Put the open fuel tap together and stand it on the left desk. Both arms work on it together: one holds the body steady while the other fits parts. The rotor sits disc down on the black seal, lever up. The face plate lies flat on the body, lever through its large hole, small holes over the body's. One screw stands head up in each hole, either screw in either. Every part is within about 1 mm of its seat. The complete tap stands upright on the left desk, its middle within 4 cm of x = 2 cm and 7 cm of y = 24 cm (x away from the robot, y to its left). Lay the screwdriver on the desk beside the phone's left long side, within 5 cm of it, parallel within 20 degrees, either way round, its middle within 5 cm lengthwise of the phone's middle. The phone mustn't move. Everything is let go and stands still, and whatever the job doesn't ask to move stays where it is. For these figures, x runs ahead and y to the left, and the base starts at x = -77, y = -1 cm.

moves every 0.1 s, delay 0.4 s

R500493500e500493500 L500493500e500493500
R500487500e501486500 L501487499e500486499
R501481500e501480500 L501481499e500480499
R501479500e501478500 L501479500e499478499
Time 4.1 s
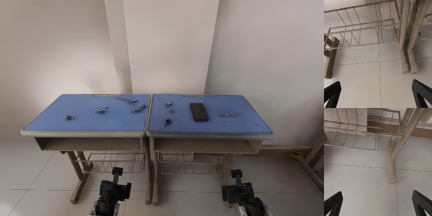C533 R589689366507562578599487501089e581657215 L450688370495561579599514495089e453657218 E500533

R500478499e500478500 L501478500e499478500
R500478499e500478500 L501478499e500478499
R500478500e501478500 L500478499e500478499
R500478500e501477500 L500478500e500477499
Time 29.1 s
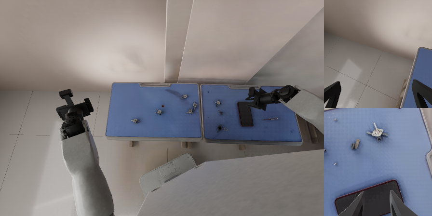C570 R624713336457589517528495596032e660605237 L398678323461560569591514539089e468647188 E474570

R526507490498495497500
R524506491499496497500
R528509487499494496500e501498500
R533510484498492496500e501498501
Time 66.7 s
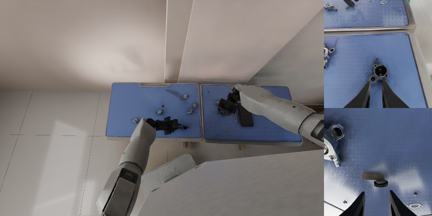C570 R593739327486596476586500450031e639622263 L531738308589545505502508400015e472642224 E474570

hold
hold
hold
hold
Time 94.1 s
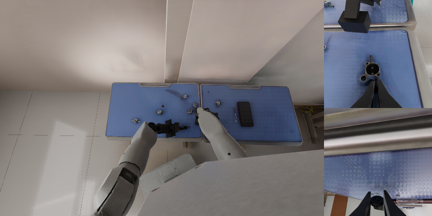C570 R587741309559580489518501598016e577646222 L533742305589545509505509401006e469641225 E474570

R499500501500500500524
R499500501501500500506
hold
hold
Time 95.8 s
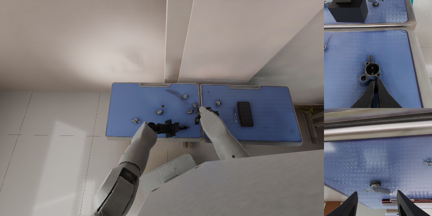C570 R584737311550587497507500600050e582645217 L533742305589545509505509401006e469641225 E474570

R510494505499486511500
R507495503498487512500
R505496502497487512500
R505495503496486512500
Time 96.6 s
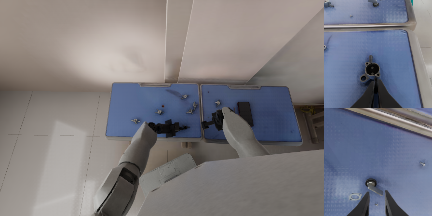C570 R585736311512599503469501595020e601641212 L533742305589545509505509401006e469641225 E474570

R505496504493486511500
R507496505493487510500
R506495508493487510500
R505495508492486510500
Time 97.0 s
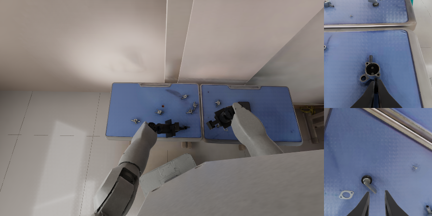C570 R585734313493600498451499587020e609639216 L533742305589545509505509401006e469641225 E474570

R505496508491486509500
R506496509491487508500
R504496508491487508500
R503496508491486509500e521490540
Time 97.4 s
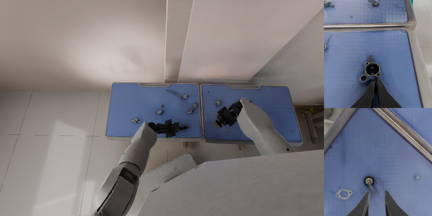C570 R587733313479596483435499576020e615638223 L533742305589545509505509401006e469641225 E474570

R504496508490486508500e525487545
R509495509489485507500e522485549
R512497512491487505500
R509500512492489504500
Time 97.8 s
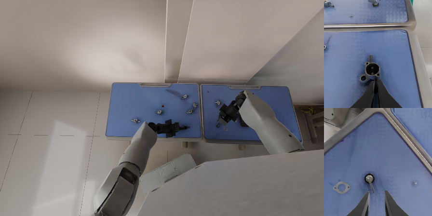C570 R586732314471590466423499564020e619637236 L533742305589545509505509401006e469641225 E474570

R503500507495494502500e516484535
R504501504499497500500e516486522
R508501504
R505503500
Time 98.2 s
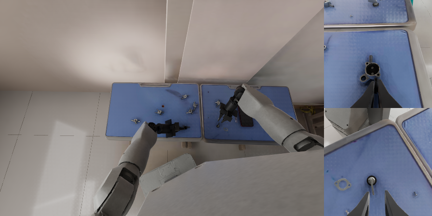C570 R588732315471580448412500548020e626633251 L533742305589545509505509401006e469641224 E474570

R501504498e507493508
R501502499e507492509
R504500500
R505497506
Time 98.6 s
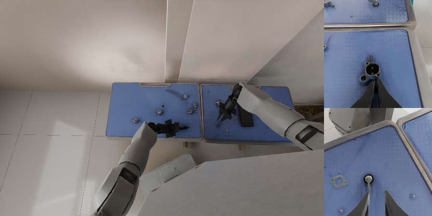C570 R588733316471579446411499546020e629630258 L533742305589545509505509401006e469641225 E474570

R503497505
R501499501
hold
hold
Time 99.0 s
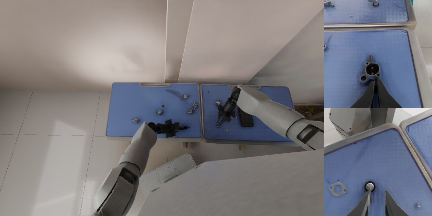C570 R587735313471579446411499545020e630629259 L533742305589545509505509401006e469641225 E474570

R503502499500498500500
R504504499500496500500
R503503499500496500500
R502503500500496500500e510486520
R505503502500495500500e514481528
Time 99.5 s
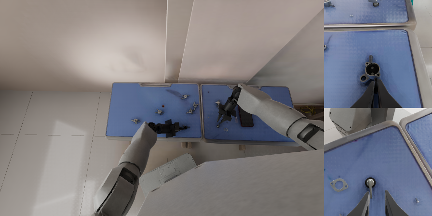C570 R588735314472579446411499545020e631628260 L533742305589545509505509401006e469641225 E474570

R510500508501496499500
R508496514
R501496508
hold
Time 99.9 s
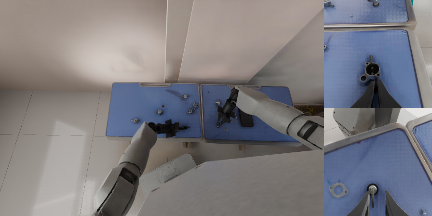C570 R588739309476578442407500538020e632626264 L533742305589545509505509401006e469641225 E474570

hold
hold
hold
hold
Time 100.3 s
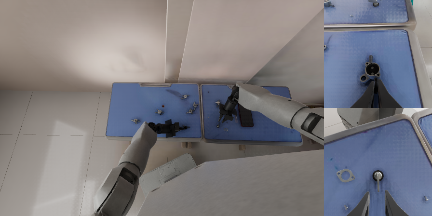C570 R591737315477580444408500538020e634623269 L533742305589545509505509401006e469641225 E474570

hold
hold
hold
R498500497500498500500
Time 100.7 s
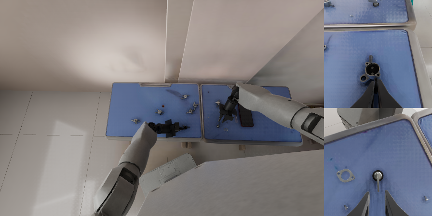C570 R591737315477580444408500538020e634623269 L533742305589545509505509401006e469641225 E474570

R496501494500497500500
R496501495500497500500
R496501497e504493509
R498502497500498500500e504492511
R501501502
R502499510
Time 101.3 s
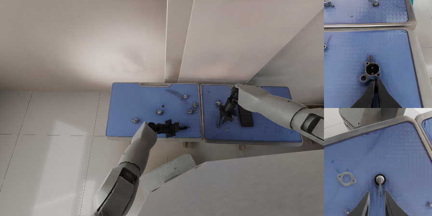C570 R590738313478579443407500536020e634623269 L533742305589545509505509401006e469641225 E474570

R501500506
R501502501e503494508
R501501501501500500495e503493508
R503499504501500499495
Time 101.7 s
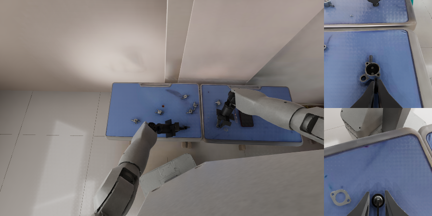C570 R587740309479578441406499533020e635622271 L533742305589545509505509401006e469641225 E474570

R504498507501501498491
R502499502500500499493
R502499501500500499495
R502499501500500500495
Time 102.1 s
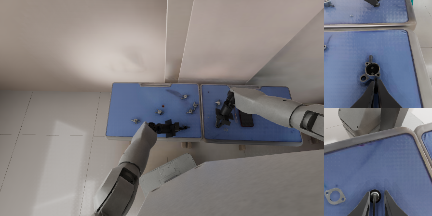C570 R586740310478579442406498533015e635621273 L533742305589545509505509401006e469641225 E474570

hold
hold
hold
hold
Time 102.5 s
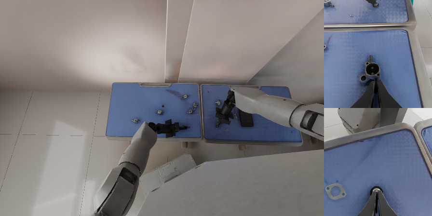C570 R587740310478579442406499533003e635621273 L533742305589545509505509401006e469641225 E474570

R500499500500500500505
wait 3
R497490500500502500500
R494482500500505500500
R488485499498511501500
R483493498497516501500
R479498497497518501500e503499496
R477500493496518502500e502500493
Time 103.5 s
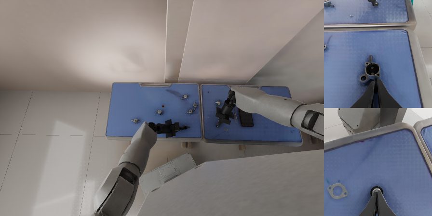C570 R586737310477579443407499537002e636620273 L533742305589545509505509401006e469641225 E474570

R477500494497518503500
R477499496497519503500
R476499495497519503500
R475500493497518503500
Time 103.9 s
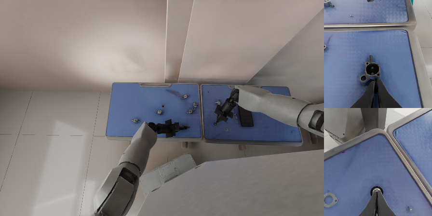C570 R575736308463576447419500558002e634619269 L527743303589545509506509401006e464642222 E474570

R475500492497518503500
R475499493497519503500
R475499493498519504500
R476500492498518504500
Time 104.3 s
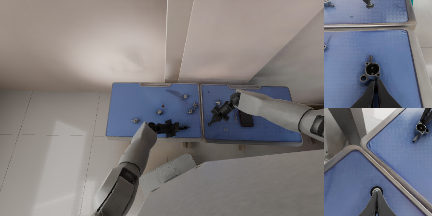C570 R566735308447573457437500578002e635620264 L527743303589545509506509401006e464642222 E474570

R476500491498518504500
R475499491498519504500e496510469
R475499492498519504500e494511467
R473500489498519504500
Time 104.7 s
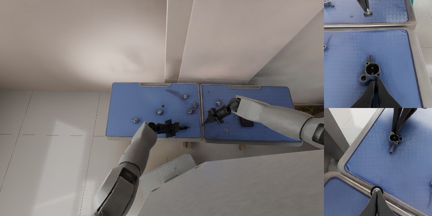C570 R557735308434569472461499592002e635622257 L527743303589545509506509401006e464642222 E474570

R473501487498518504500
R474499490499518504500
R484499494499511503500
R485499495499509503500
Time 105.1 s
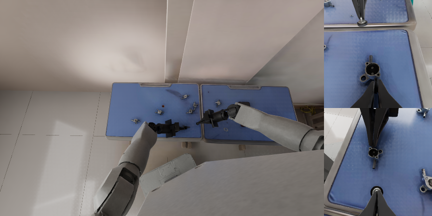C570 R549734309426566490484498599002e634625248 L527743303589545509506509401006e464642222 E474570

R485499496500510502500
R486498499500511502500
R489497497500507503500e491505483
R492502496499505502500e490506486
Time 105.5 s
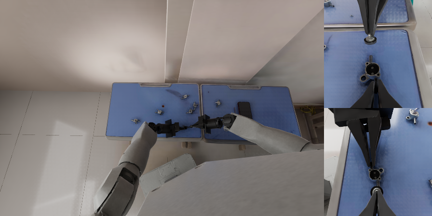C570 R539735304422562504505500600002e631628237 L527743303589545509506509401006e464642222 E474570

R493506495499505501500
R493506498500504501500
R495503498
R498503499500501498500
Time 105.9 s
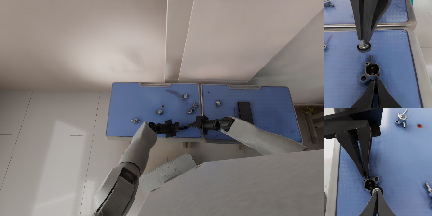C570 R536734306421560514517499599002e629630233 L527743303589545509506509401006e464642222 E474570

R499503500500501497500
R499503500499501496500
R498503499499500496500
R498501499
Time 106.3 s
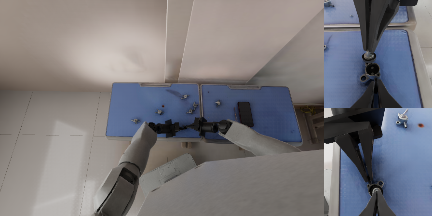C570 R535736305422560517521500598002e626631230 L527743303589545509506509401006e464642222 E474570

R498499501
R499499502
R498499501
R498498501
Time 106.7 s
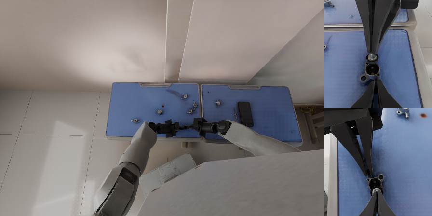C570 R536738304425565516521500598002e626632230 L527743303589545509506509401006e464642222 E474570

R499499501
hold
R498499500
R497499500501500500500
R497500500
R495500499501500499500
R495500498
R495500498501500499500
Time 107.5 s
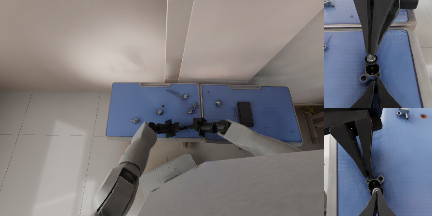C570 R535738305426565517521499598002e626632230 L527743303589545509506509401006e464642222 E474570

R495500498
R495500498501500500500
R496500499
R498501499500500499500
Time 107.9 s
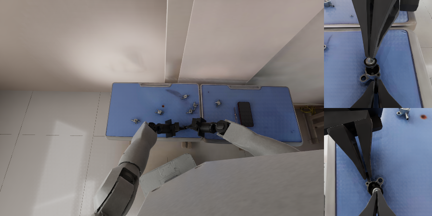C570 R534739305427566518521497598002e626632230 L527743303589545509506509401006e464642222 E474570

R499501499500500497500
R501502499499500496500
R501502499
hold
